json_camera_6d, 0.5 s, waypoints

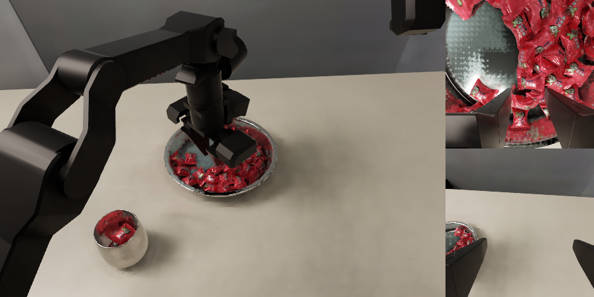R 266 -162 375, -7 -9 99, 99 -8 6, 86. L -21 14 574, 6 70 72, 67 51 -55, 33. Camera 464, -3 -71 -70
{"right": {"position": [0.266, -0.162, 0.375], "rotation": [-0.077, -0.993, -0.094, 0.995, -0.083, 0.061], "gripper": 0.086}, "left": {"position": [-0.021, 0.014, 0.574], "rotation": [0.743, -0.507, 0.437, 0.667, 0.507, -0.545], "gripper": 0.033}}

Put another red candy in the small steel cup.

{"right": {"position": [0.266, -0.162, 0.375], "rotation": [-0.077, -0.993, -0.094, 0.995, -0.083, 0.060], "gripper": 0.086}, "left": {"position": [-0.021, 0.036, 0.601], "rotation": [0.743, -0.509, 0.436, 0.668, 0.511, -0.541], "gripper": 0.033}}
